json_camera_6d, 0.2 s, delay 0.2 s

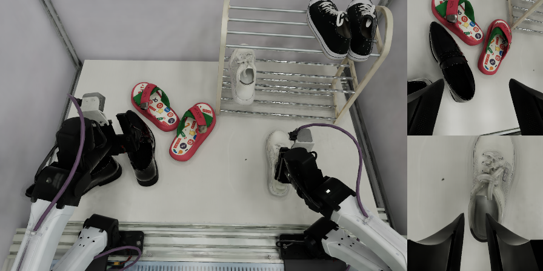R 243 92 925, -6 -38 92, 100 4 8, 26. L -219 -7 803, 20 -54 82, 96 -6 -27, 87. Camera 975, 0 -50 -86
{"right": {"position": [0.243, 0.092, 0.925], "rotation": [0.066, -0.925, -0.374, 0.996, 0.038, 0.081], "gripper": 0.026}, "left": {"position": [-0.219, -0.007, 0.803], "rotation": [-0.195, -0.841, -0.504, 0.960, -0.058, -0.275], "gripper": 0.087}}

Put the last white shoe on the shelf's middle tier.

{"right": {"position": [0.240, 0.098, 0.928], "rotation": [0.058, -0.926, -0.373, 0.993, 0.015, 0.118], "gripper": 0.027}, "left": {"position": [-0.219, -0.007, 0.803], "rotation": [-0.195, -0.841, -0.504, 0.960, -0.057, -0.275], "gripper": 0.087}}
